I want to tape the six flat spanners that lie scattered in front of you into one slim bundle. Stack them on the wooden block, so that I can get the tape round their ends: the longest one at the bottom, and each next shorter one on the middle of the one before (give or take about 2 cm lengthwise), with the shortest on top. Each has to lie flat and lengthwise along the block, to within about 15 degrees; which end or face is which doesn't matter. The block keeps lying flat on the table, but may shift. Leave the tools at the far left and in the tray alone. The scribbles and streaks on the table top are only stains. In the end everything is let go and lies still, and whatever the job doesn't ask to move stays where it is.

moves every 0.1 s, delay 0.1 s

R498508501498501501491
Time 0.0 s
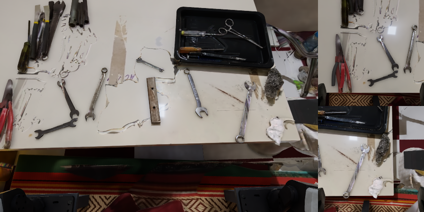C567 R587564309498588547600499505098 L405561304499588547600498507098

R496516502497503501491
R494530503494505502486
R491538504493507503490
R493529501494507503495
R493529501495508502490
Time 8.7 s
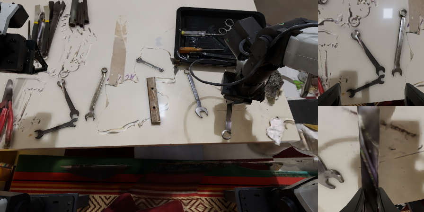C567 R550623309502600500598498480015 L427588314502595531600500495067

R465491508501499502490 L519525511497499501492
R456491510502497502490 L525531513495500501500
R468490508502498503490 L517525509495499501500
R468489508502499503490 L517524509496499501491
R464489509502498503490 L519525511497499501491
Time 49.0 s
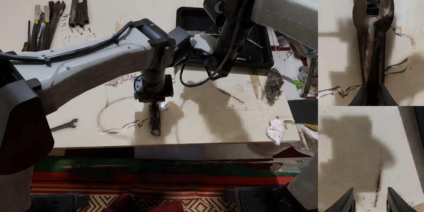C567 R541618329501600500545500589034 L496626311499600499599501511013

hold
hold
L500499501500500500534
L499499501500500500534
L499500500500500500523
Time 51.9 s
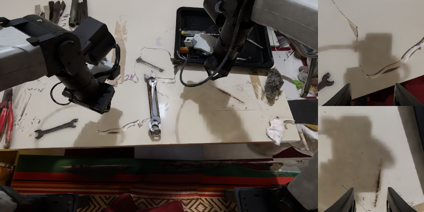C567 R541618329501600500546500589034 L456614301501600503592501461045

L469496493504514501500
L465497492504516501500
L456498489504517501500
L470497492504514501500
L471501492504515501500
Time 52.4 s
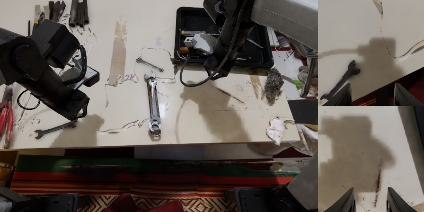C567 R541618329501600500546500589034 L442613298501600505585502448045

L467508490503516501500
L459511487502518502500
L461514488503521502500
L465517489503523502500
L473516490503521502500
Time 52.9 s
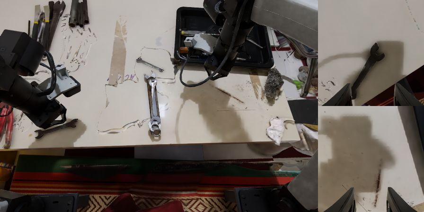C567 R541618329501600500546500589034 L427618295500600508575505434045

L480516490502522502500
L485515492503522502500
L487514492502520501500
L493513494502519501500
L497512496502517501500
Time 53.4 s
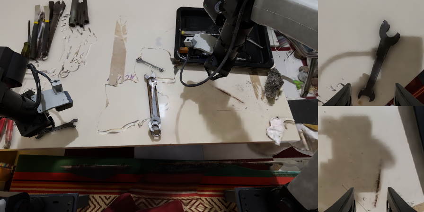C567 R541618329501600500546500589034 L420625293500600509557508418045

L501511496502515501500
L501509495501511501500
L500509494501510501500
L500510495501509500500
L500510495500508500500
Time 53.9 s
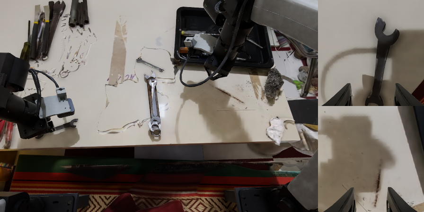C567 R541618329501600500546500589034 L420628293500599511543510410045

L500508495500506500500
L501508495500503500500
L501508494
L500506494
L500505494
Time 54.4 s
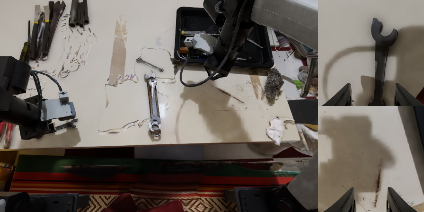C567 R541618329501600500546500589034 L420629293500599512539511409045

L501505495
L500505495
L500503496
L500501498
hold
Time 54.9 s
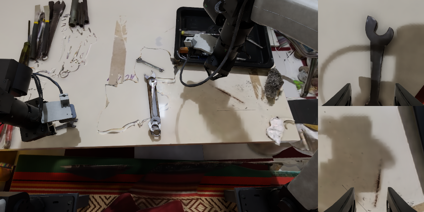C567 R541618329501600500546500589034 L420631292500599511539510408045

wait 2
L501503501498502500500
L502507501496504500500
L502511501494504500500
L502510502494503500500
L502507504496501500500
L502504507497501500500
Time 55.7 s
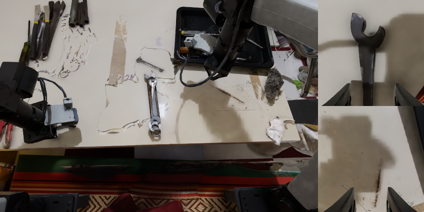C567 R541618329501600500546500589034 L420635290500600503536503407045

L501504509498500500500
L501502510499501500500
L501503509498500499500
L501503507
L502503506
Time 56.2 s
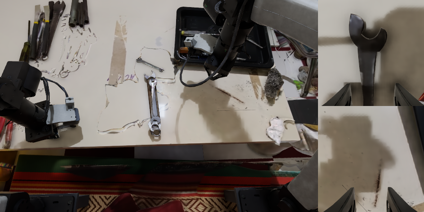C567 R541618329501600500546500589034 L420636291500600500536500407045

L502503505
L502503504
L502503504
L502503504
L502503504
L502503505
L502503504
L502503504
L502503504
L502503504
L502503504
L502501504499501500460
L502498504499501500460
L502498502499501499477
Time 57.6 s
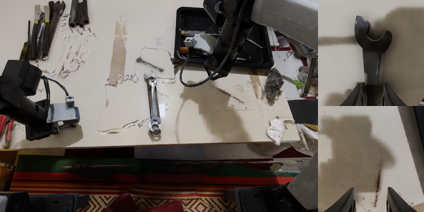C567 R541618329501600500546500589034 L420636292500600501536501407011

L501498503499500499490
L502488504499500499490
L502478504499500499490
L509467510502497499490
L516459518505493499490
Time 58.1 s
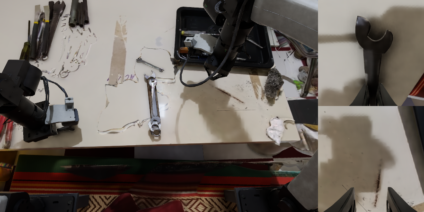C567 R541618329501600500546500589034 L420633289500600495536495407011

L528455521507486499490
L538456522506480499490
L548456523506475499490
L555456524505472499490
L554469522504472499490
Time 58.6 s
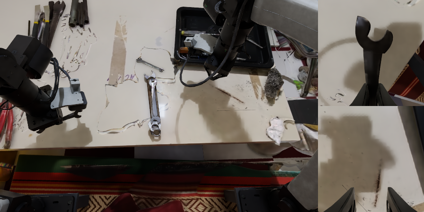C567 R541618329501600500546500589034 L435616295499600499550499413011

L551483519502472499490
L541492513501475499490
L541493513501476499490
L543493514501476499490
L542494514501479499490
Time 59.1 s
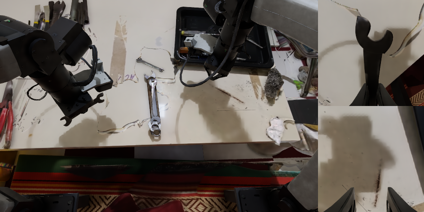C567 R541618329501600500546500589034 L452613300500600500570501428011

L542496513501478499490
L544495513501478499490
L542495512501480499490
L543495512501480499490
L544496512501479499490
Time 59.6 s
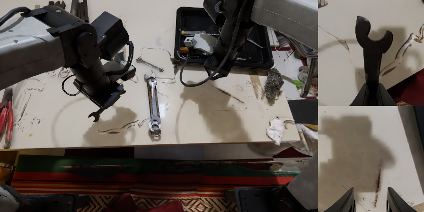C567 R541618329501600500546500589034 L468613304499600500583501444011

L542496512501480499490
L542497511500479499490
L544497512501478499490
L540497511501481498490
L539498509501479499490
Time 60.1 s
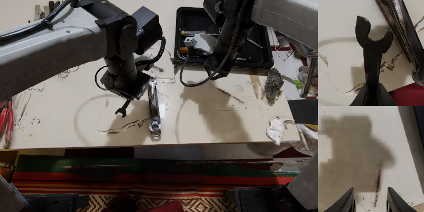C567 R541618329501600500546500589034 L484613309500600501593500463011

L536497508500478499490
L529498507501482499490
L524504505501481499490
L520507504501480500490
L517506503500483500490
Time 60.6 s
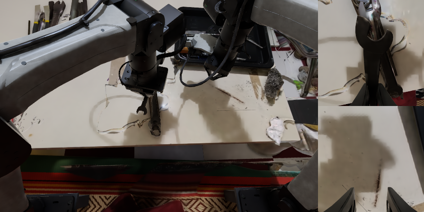C567 R541618329501600500546500589034 L492614311500600501599500484011

L512509502500484500490
L509508502501484499490
L507509501501485499490
L504510498499488501490
L502512496498490502490
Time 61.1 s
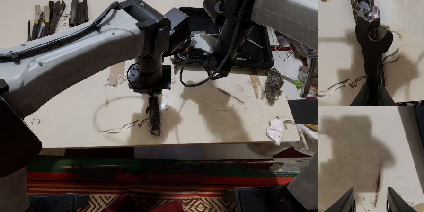C567 R541618329501600500546500589034 L495616313502600502600498501011

L502513497499490501490
L502515497499491501490
L501513495498493502490
L502509496499495502490
L502508497499497502490
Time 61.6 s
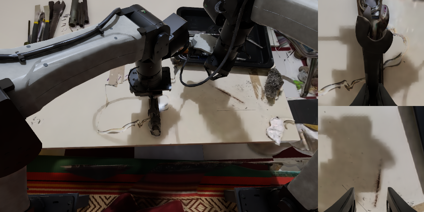C567 R541618329501600500546500589034 L495619312502600502600498509011

L502508497
L502507497
L502507497
L502507497
L503507497
L503506497
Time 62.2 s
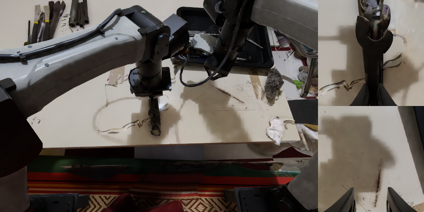C567 R541618329501600500546500589034 L495620312501600501599499510011

L502503498
hold
L500498501
L500498501
L500498501
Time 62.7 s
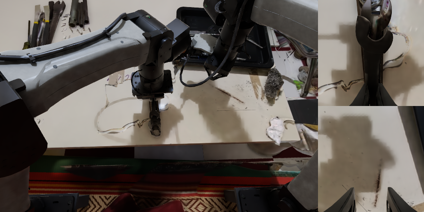C567 R541618329501600500546500589034 L495621311500600500599500511011

L501498501
L501498501
L501498501
L501498501
L501498501
L501498501
L501500501
L501502502
L500505501500500501490
L500507501
L500509501499500501490
L500509501
L500508501499500501490
L500507501
L500505501
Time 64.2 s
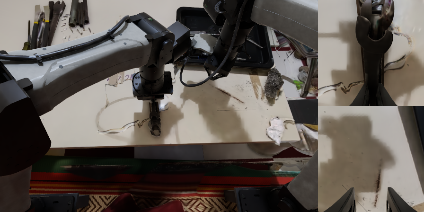C567 R541618329501600500546500589034 L495623311499600499599501511011

L501503501
L501503501
L501503501
L501503501
L501502501
L500501501
hold
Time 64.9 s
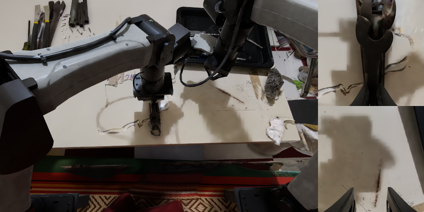C567 R541618329501600500546500589034 L495624311499600499599502511011

hold
hold
hold
L501500501
L502501501
L502500501
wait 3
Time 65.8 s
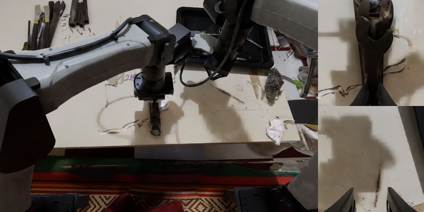C567 R541618329501600500546500589034 L496624312499600499599501511011

hold
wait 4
L500500500500500501536
L500501500500500501536
L500501500500500501524
L498501500
